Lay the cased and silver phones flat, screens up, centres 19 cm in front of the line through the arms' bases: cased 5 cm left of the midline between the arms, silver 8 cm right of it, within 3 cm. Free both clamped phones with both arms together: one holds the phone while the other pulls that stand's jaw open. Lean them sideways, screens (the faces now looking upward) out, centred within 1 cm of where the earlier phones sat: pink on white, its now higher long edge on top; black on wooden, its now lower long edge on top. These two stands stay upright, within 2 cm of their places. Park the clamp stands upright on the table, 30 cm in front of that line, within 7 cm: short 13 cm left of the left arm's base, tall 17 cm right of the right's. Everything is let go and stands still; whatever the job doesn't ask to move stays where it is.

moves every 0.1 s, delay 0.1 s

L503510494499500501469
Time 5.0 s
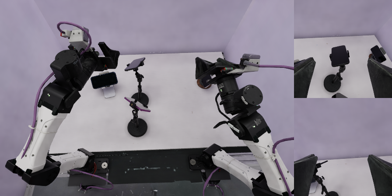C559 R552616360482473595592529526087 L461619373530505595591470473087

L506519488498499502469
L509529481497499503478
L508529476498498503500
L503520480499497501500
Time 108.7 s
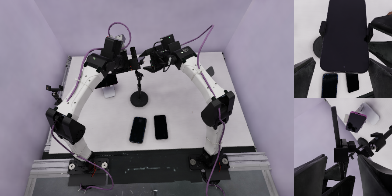C559 R492668404445565553530574440053 L478669395532566568592462494086

R499503505 L505489511506501498500
R499503505 L503488511506501498500
R499503505 L503489510505501498500
R499503504 L503489509505501499500
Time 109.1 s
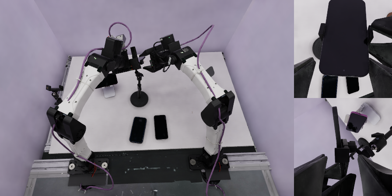C559 R492668404445564553529575440053 L478669396532566568592462494086

R500504503 L503490509505501499500
R500504501 L503491508504501499500
R500503500 L501494505503501499500
L501497503
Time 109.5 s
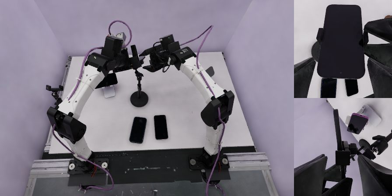C559 R492669405445564554529575441053 L479667398533563570592461492086

hold
hold
hold
hold
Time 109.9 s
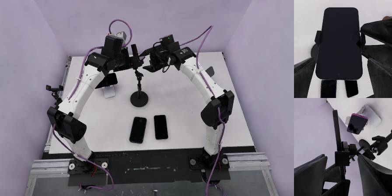C559 R492669405445564554529575441053 L480666398534562571592461491086

R500500500500500500460 L499501500500500500460
R500500500500500500460 L499501500500499500460
R500500500500500500460 L499501500500499500460
R500499500500500501477 L499501499500499500460
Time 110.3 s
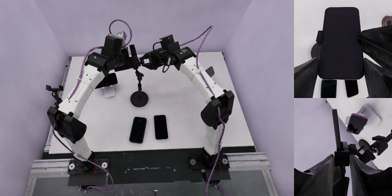C559 R492669405445564554529575441024 L480666398534562570592461490071

R500499500500500501477 L499501499500499500460
R500499500500500501477 L499501499500499500460
hold
hold
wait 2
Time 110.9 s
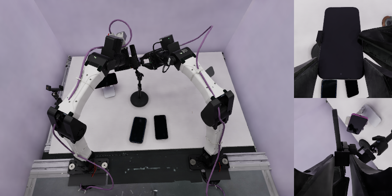C559 R492669405445564554528575441024 L480666398534562571592461490071

R506496500501501500490 L495505499498498502490
R512492501 L489509499497497504490
R517488501502503500490 L483513499495495506490
R520485500502503499490 L478517499494494508490
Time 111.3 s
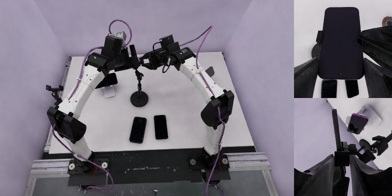C559 R491669405445563554528575441024 L479667398533562571592462490071

R519485500502503499490 L478517499494494508490
R523483500503504499490 L474520499493493509490
R526481500503504499490 L470523499493492510490
R528480500503504499490 L469524498492491511490
R530478500504505499490 L466526499492490512490
R531477500504505499490 L464527498491490513490
R533475501504506498490 L461529498490489514490
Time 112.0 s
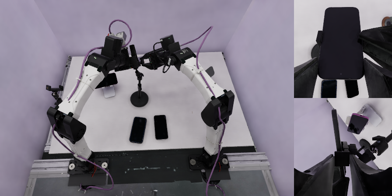C559 R492669405444563554528576441024 L480666398534562571592461490071

R533475501504506498490 L460530499490488515490
R535474501504506498490 L458532499490488515490
R536472501505506498490 L455533499489487516490
R536472501505506498490 L455533498489487516490
R535473501505506498490 L455533498489487516490
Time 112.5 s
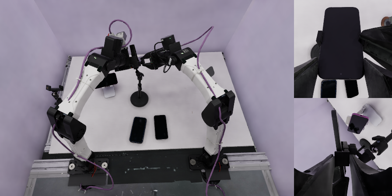C559 R493669406444563554527576440024 L480666398534561571591461490071

R534473501505507498490 L455533498489487516490
R533474501505507498490 L455533498489487516490
R533474501505507498490 L455534498489487516490
R533474501505507498490 L455533498489487516490
R532474501505507498490 L455533498489487516490
R532474501505507498490 L455533498489487516490
R534473501505507498490 L455533498489487516490
R535473500505507498490 L455533498489487516490
R536473500505507498490 L455533498489487516490
R537472500505507498490 L455533498489487516490
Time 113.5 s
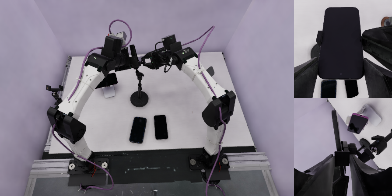C559 R493669405444563554527576440024 L480666398534561571591461490071

R535473500505506498490 L455533498489487516490
R534474501505506498490 L455533498489487516490
R533474501505506498490 L455533498489487516490
R532474501505506498490 L455533498489487516490
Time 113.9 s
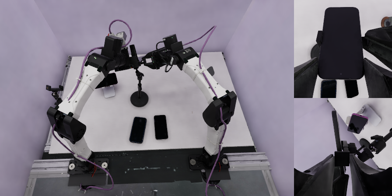C559 R494668405444563554527576440024 L480666398534561571591461490071

R532474501505506497490 L455533498489487516490
R532474501505507497490 L455533498489487516490
R532474501505507497490 L455533498489487516490
R532474501505507497490 L455533498489487516490
R532474501505507497490 L454529499491491523490
R532474501505507498490 L453524500493494531490
R532474501505507497490 L452519502495498537490
R532474501505507497490 L451515503497501543490
R530475501505506497490 L451511503499502544490
R525476500505505498490 L450507502500502542490
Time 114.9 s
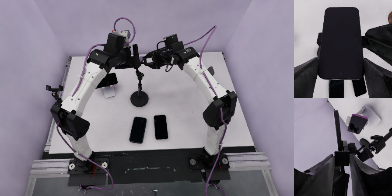C559 R495668406444563554527575440024 L480666399532564570594470484071

R509480500504503498490 L451502502500499530490
R495484499503502499490 L455497502500497517490
R479481500504499501490 L473485500500499501490
R464481499504496504490 L489473500501501490490
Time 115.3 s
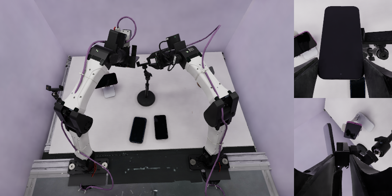C559 R500670406451567555528572437024 L473666401518569570598494481071

R460483499503494506490 L496462501503502486490
R461485498503494507490 L499454501504502483490
R473480497502495506490 L500465501502501487490
R481474498503497506490 L501483500500501492490
